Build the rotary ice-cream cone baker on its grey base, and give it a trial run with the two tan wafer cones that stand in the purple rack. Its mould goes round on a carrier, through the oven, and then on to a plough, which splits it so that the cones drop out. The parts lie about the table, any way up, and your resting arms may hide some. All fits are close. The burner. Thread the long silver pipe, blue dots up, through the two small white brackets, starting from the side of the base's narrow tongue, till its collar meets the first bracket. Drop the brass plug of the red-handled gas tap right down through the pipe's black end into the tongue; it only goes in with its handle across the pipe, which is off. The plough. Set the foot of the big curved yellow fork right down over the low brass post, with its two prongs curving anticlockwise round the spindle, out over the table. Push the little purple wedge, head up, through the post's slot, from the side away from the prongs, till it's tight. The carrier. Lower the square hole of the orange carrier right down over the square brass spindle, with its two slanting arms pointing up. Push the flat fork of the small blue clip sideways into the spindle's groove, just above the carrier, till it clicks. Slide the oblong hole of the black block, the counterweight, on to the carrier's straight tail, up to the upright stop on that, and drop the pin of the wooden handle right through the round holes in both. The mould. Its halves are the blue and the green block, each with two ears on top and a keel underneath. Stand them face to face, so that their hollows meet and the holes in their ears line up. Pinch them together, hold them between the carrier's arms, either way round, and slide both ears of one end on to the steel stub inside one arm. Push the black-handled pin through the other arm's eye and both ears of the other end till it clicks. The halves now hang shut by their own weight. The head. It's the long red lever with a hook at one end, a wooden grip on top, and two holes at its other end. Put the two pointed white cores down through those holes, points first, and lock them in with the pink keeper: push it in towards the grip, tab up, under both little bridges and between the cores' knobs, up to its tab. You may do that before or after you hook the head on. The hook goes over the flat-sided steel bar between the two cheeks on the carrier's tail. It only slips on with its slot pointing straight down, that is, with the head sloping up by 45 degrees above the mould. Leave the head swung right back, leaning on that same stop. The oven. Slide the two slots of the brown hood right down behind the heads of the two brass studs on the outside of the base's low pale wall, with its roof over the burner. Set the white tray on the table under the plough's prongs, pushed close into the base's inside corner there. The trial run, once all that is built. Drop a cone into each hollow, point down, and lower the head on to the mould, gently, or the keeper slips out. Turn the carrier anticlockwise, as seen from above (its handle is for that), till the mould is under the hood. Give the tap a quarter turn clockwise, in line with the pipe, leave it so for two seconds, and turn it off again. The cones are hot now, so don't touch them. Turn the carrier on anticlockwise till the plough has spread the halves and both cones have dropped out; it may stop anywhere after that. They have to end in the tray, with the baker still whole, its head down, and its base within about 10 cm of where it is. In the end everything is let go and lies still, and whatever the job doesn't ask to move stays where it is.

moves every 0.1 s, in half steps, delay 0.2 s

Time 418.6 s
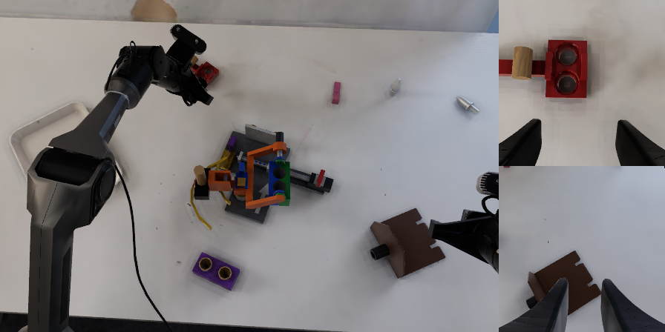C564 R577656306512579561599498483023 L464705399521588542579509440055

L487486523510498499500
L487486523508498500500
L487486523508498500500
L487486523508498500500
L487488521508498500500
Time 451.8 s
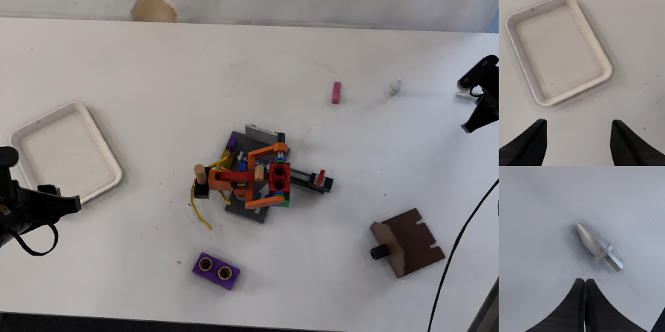C564 R618706388504586551574463556000 L416659315492583555599502512047

R502504494 L496488502508500504500
R502502494 L496488502506502504500
R502502494 L496488502506502506500
R502502494 L496488502506502506500
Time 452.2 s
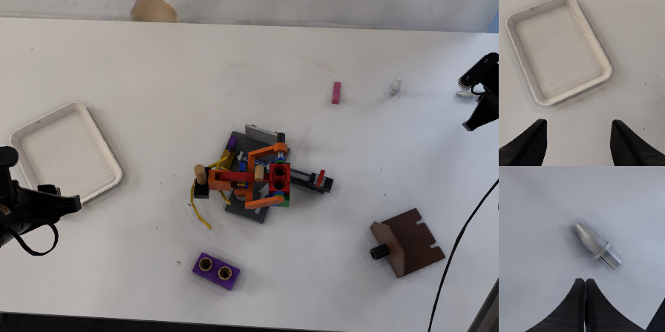C564 R618706388504586551574463556000 L416659315492583555599502512047

R502502494 L496488502508502506500
R502502494 L494488502508502504500
R502502496 L494488502508502504500
L494488502506502506500
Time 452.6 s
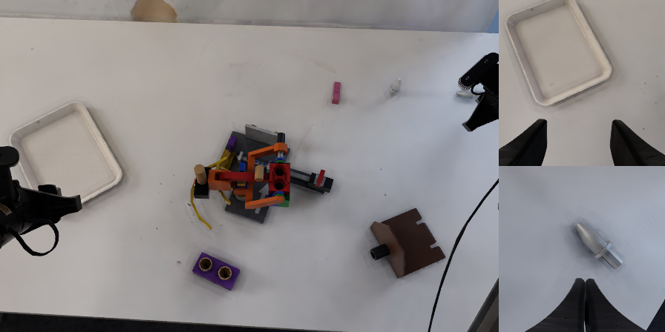C564 R618706387504586550574464557000 L416659315492583555599502512047

L496488502508502504500
L496488502508500504500
L496488502506502504500
R500500500500500498520 L496488502506502504500
R500500500500500500520 L496488502508502506500
R502500500502500500513 L496488502508500504500
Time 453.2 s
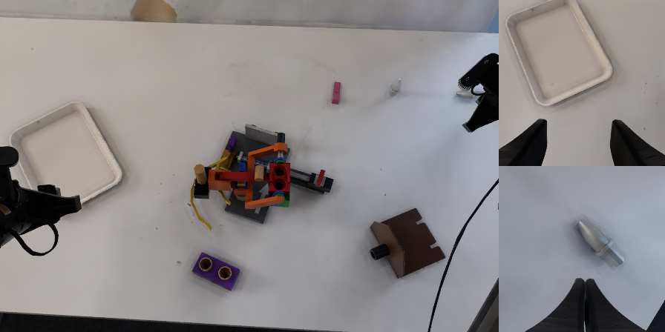C564 R618706387504587550574464557007 L416659315492583555599502512047

L496488502508502504500
L496488502508502504500
L494488502506502506500
R498502500 L496488502508502504500
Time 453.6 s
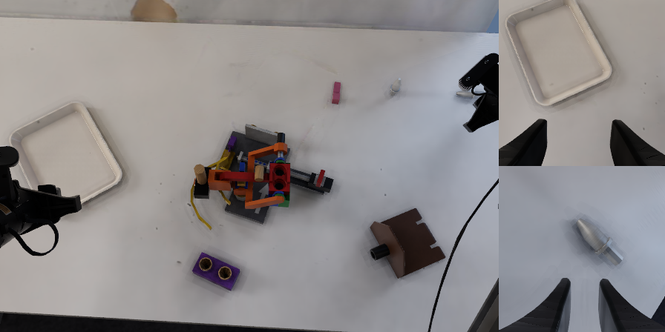C564 R618705387504587550574464557019 L416659315492583555599502512047

R498490492 L494488502508500504500
R497474484 L494488502506502506500
R497464480 L496488502508502504500
R499462480 L494488502508502504500
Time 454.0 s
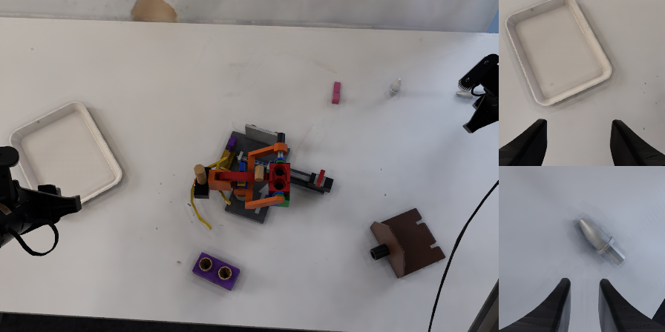C564 R617704386504587550574464557019 L416659315492583555599502512047

R501472482 L494488502508500506500
R503482482 L496488502508502504500
R503492482 L496488502506500504500
R503496484 L496488502506502506500
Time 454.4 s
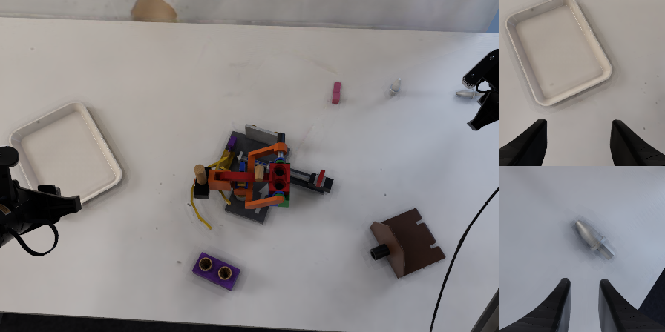C564 R617698384505586551573462557019 L416659315492583555599502512047

R503500488 L494488502508500506500
R501502490 L494488502508502504500
R504504492 L494488502508502504500
R504506492 L494488502506502506500
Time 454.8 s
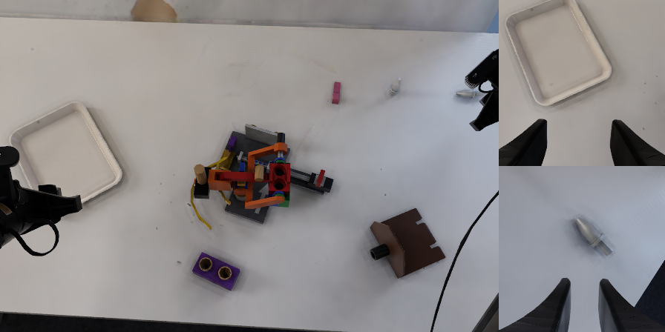C564 R617697383505586551573462557019 L416659315492583555599502512047

R504506494 L496488502506502504500
R504506494 L496488502508500504500
R504504494 L494488502508500504500
R504506494 L494488502508500504500
R504506494 L496488502508502506500
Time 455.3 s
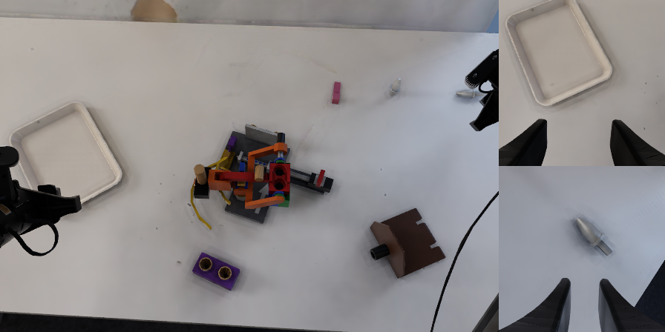C564 R617697383505586551573462557019 L416659315492583555599502512047

R504504494 L496488502506502504500
R504506494 L496488502506502504500
R504506494 L494488502508502504500
R504504494 L494488502508500504500
R506508498496496496500 L496488502506502504500
R506510500496490492500 L496488502506502504500
R510516507497482484500 L496488502508500504500
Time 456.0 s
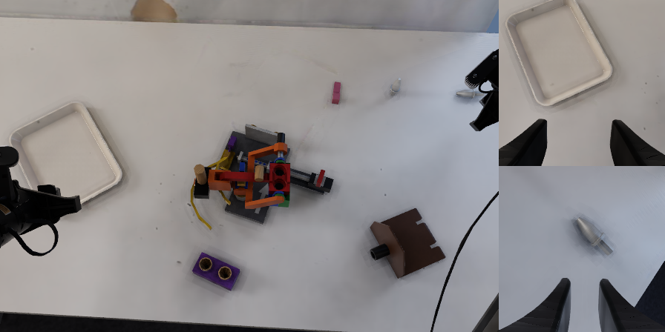C564 R617697383505586551573462557019 L416658315492583555599502512047

R513522513497474478500 L496488502508500504500
R513530517497470472500 L496488502506500504500
R515530521496468470500 L496488502506502504500
R515528523496468470500 L496488502508502504500
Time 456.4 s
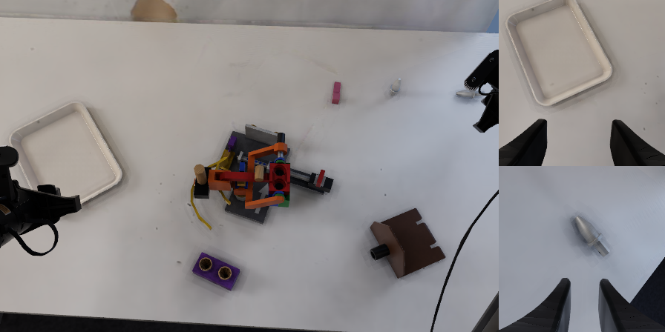C564 R618698384507586551562456565019 L416658315492583555599502512047

R513526525498468470500 L496488502508502506500
R511526523498468470500 L496488502506502506500
R511526523498468468500 L494488502506502506500
R511526523496468470500 L494488502508502504500
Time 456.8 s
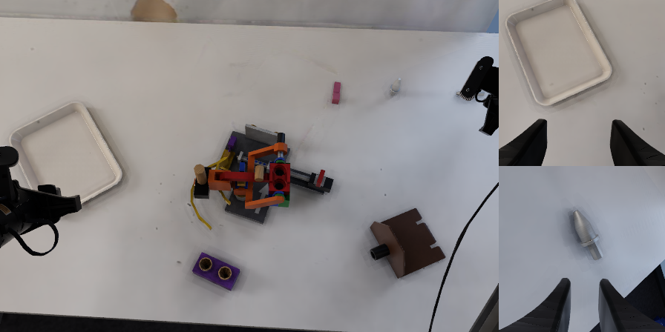C564 R620701387511585552542449575019 L416659315492583555599502512047

R509524524497472472500 L494488502508502504500
R507520518497478478500 L494488502506502506500
R507520516497480480500 L496488502508502504500
R507520516497480480500 L496488502508500504500
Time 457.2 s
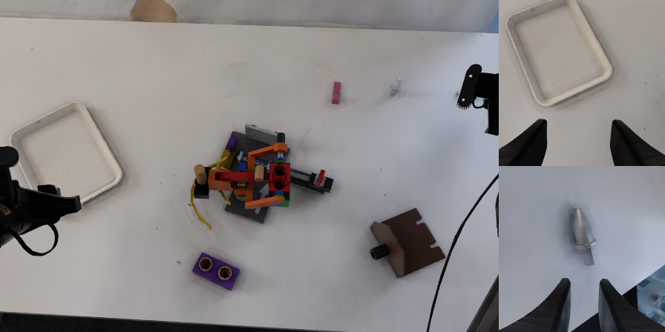C564 R622703390514583553521445581019 L416658315492583555599502512047

R507518514499484484500 L496488502506502504500
R505518512499486486500 L496488502508500504500
R505516510497488488500 L496488502508502504500
R502516508497490490500 L496488502506502504500
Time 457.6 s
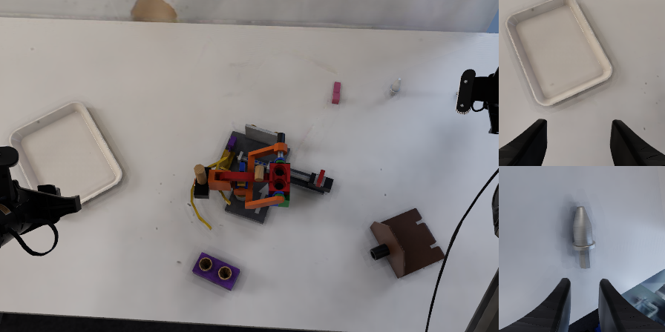C564 R622704392516582554509444582019 L416658315492583555599502512047

R502516508498492492500 L494488502506502506500
R502514506498494494500 L496488502508502504500
R502512504 L496488502508500504500
R502512504 L496488502506502504500
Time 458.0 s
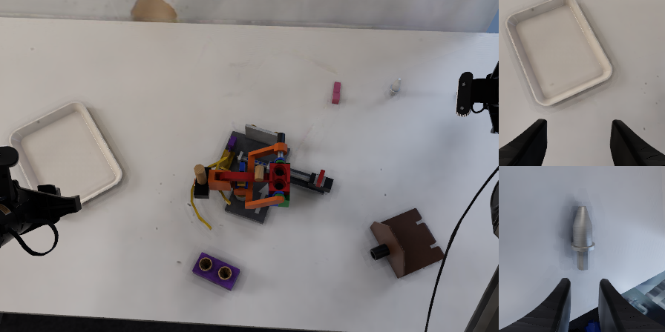C564 R623705393517582554503444583019 L416658315492583555599502512047

R500512504 L496488502506502504500
R502512504 L496488502508502506500
R502512502 L496488502508502504500
R500512502 L496488502506502504500
R502512502 L494488502506502506500
R500512502 L496488502508502504500
R502512502 L494488502508500504500
R502512502 L494488502506502506500
R500512502 L496488502506502504500
R502512502 L494488502508502504500
R502512502 L494488502508502506500
R500512502 L496488502506502504500
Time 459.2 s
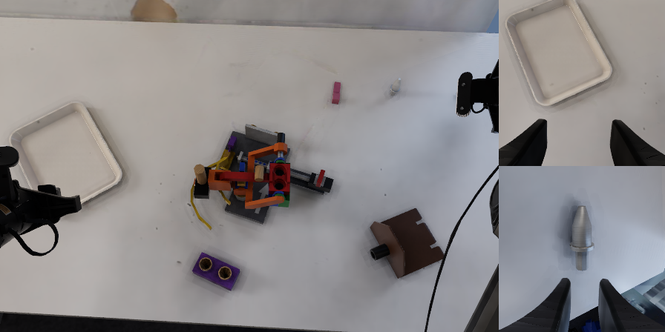C564 R623705393517582555502444583020 L416658315492583555599502512047

R500512502 L496488502508500504500
R502512502 L496488502508500504500
R502512502 L496488502506500504500
R502512502 L496488502506502504500
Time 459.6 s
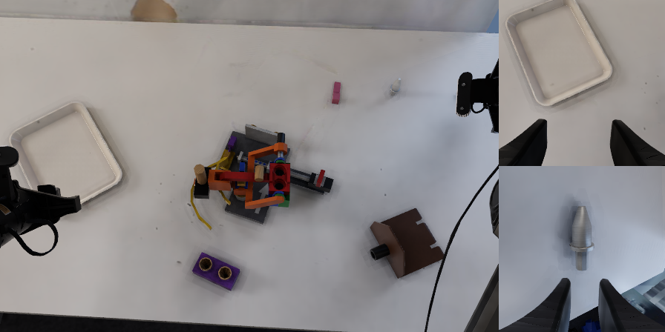C564 R623705393517582555502444583020 L416658315492583555599502512047

R502512502 L496488502508502504500
R502512502 L496488502508502506500
R500510502 L496488502506502506500
R500506502 L494488502506502506500
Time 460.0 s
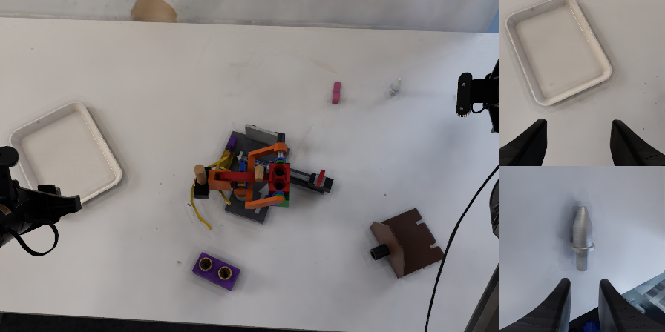C564 R623706393517582554502445583020 L416658315492583555599502512047

L494488502508502504500
L494488502508502504500
L494488502506502506500
L496488502506502504500
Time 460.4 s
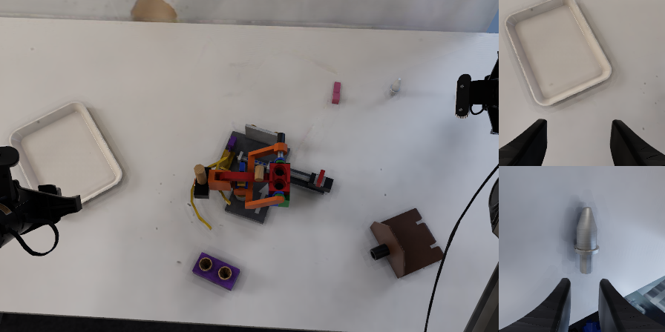C564 R623707393517582554502445583020 L416658315492583555599502512047

L496488502508500504500
L496488502508500504500
R502512508 L496488502506500504500
R503522516 L496488502506502504500
R503522514 L496488502508502506500
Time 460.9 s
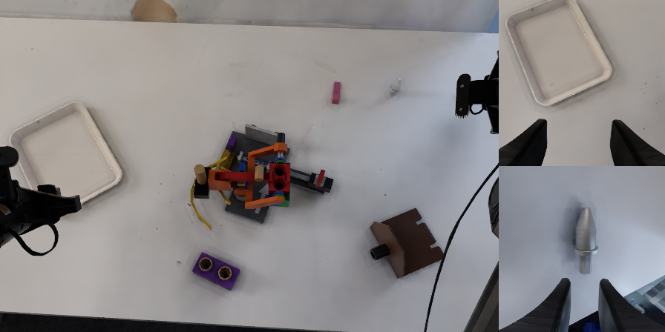C564 R623707394518582554502445583020 L416658315492583555599502512047

R503522512 L496488502506502506500
R503520510 L494488502506502506500
R503518510 L494488502508502504500
R500518506 L494488502508502504500
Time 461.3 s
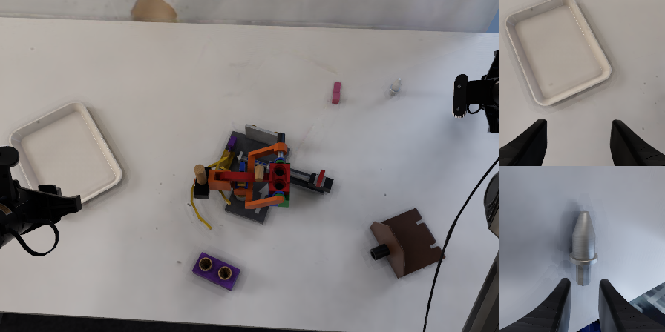C564 R624711397518582555501444583020 L416659315492583555599502512047

R500516504 L494488502506502506500
R500516504 L496488502508502504500
R500514502 L496488502508500504500
R500514498 L496488502506500504500
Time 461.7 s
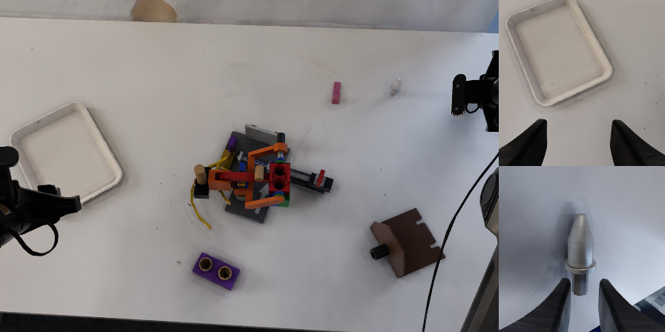C564 R624713399518581556500443583020 L416658315492583555599502512047

R500512498 L496488502506500504500
R498508496 L496488502508502504500
R498506496 L496488502508502506500
R498504494 L494488502506502506500
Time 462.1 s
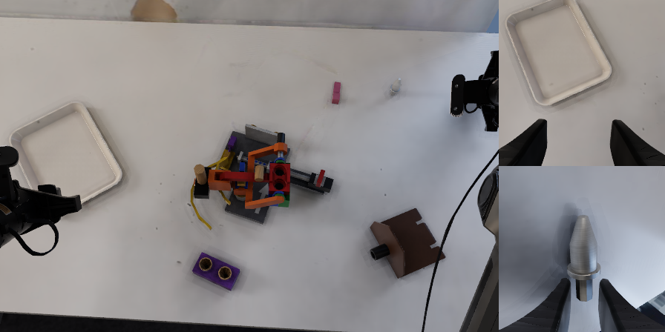C564 R624714400518581555500444583020 L416658315492583555599501512047

R498504494 L494488502506502506500
R498504494 L494488502508502506500
R498504494 L494488502508502506500
R498504494 L494488502506502506500
R498504494 L494488502506502506500
R498504494 L494488502508502506500
R498504494 L494488502506502506500
R498504496 L494488502506502506500
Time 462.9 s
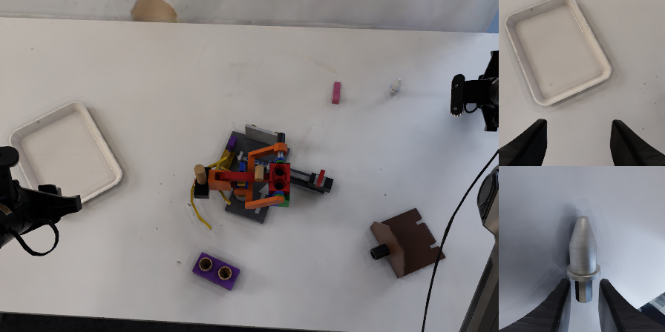C564 R624714399518582555501444583020 L416658315492583555599502512047

R498504496 L494488502508502504500
R498502496 L494488502508502504500
R498502496 L494488502506502506500
R498504496 L496488502506502504500
R500502496 L496488502508500504500
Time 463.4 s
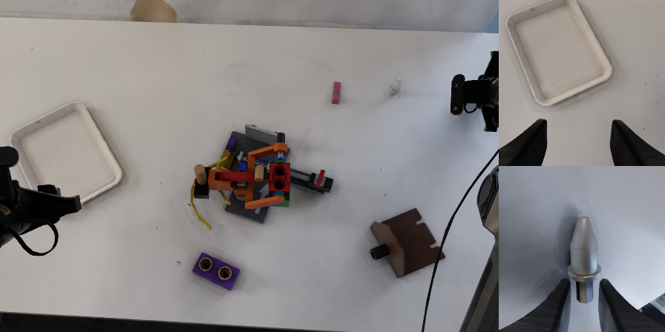C564 R624714399518582555501444583020 L416658315492583555599502512047

R500502496 L496488502508502504500
R498502496 L496488502506502504500
R498504496 L496488502506502506500
R500504496 L496488502508502504500
R500504496 L496488502508502504500
R500502496 L496488502506502504500
R500502496 L496488502506500504500
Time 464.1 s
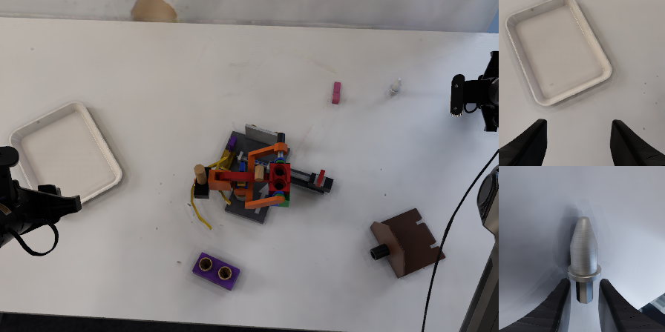C564 R624714399518582555501444583020 L416658315492583555599502512047

R500502496 L496488502508500504500
R500504496 L494488502508500504500
R500504496 L496488502506502504500
R498502496 L496488502506502506500
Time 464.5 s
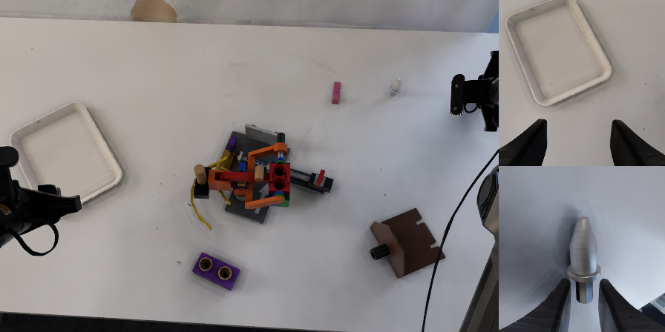C564 R624714399518582555501444583020 L416658315492583555599502512047

R500502494 L494488502506502506500
R498504496 L494488502508502506500
R498504496 L494488502508502504500
R500502496 L494488502506502504500
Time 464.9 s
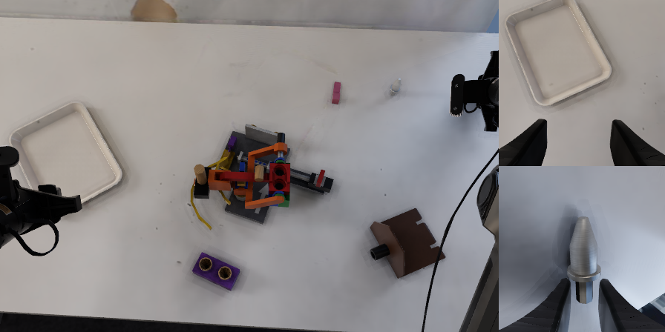C564 R624714399518582555501444583020 L416658315492583555599502512047

R498502496498500502480 L494488502506502506500
R498502496498500502480 L496488502508502504500
R500502496498500502490 L496488502508500504500
R500502496498500500490 L496488502506500504500
